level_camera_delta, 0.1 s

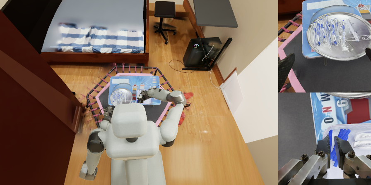R -16 1514 691, -45 89 6, 14 1 99, 12. L -280 1392 584, 5 57 82, 100 1 -7, 100. Camera 1535, 0 88 47, 100 0 0

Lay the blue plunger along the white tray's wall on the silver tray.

R497506502500500500499
